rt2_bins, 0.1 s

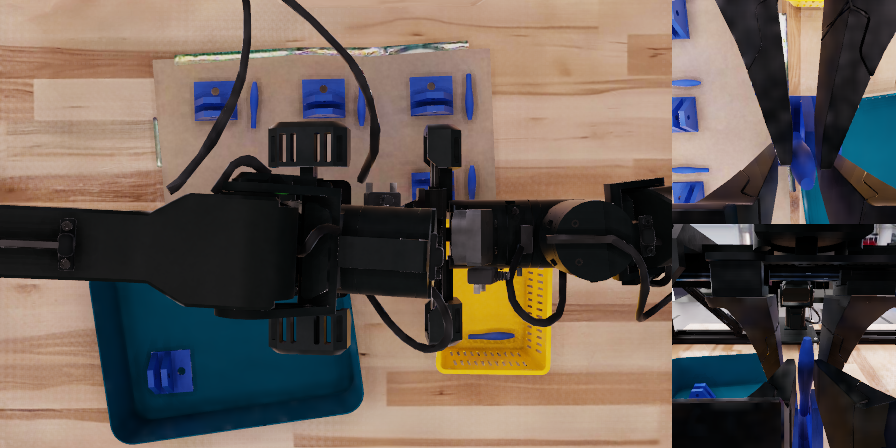R -25 -15 186, 0 100 -6, 100 0 -1, 8. L -25 9 164, 0 -17 -98, -100 1 0, 20. Camera 3 1 857, -3 0 -100, -1 -100 0

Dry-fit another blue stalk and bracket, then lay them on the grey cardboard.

0 128 127 128 128 128 128 255 128 128 128 128 128 128 228
